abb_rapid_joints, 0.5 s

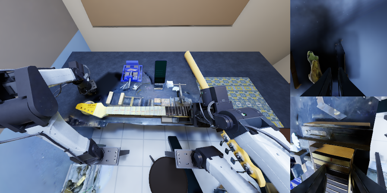R joints 10 51 39 -54 4 99, 201 -227 110, 40 0 -92, -92 0 -40, 37. L joints 19 111 71 -32 -4 -10, 387 395 23, 26 16 -95, 50 -87 -1, 13. Camera 35 0 570, 49 3 -87, 3 -100 -2
T_ROB_R: MoveAbsJ [9.5,51.3,38.6,-54.1,4.1,98.9], vmax, fine, tool0;
T_ROB_R: g_MoveTo 36.7;
T_ROB_L: MoveAbsJ [19.0,111.1,70.6,-31.8,-3.7,-10.2], vmax, fine, tool0;
T_ROB_L: g_MoveTo 12.6;

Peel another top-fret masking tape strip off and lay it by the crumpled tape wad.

T_ROB_R: MoveAbsJ [8.9,51.7,44.7,-58.4,3.6,98.5], vmax, fine, tool0;
T_ROB_R: g_MoveTo 37.2;
T_ROB_L: MoveAbsJ [19.7,98.8,66.1,-30.5,2.0,0.4], vmax, fine, tool0;
T_ROB_L: g_MoveTo 20.3;
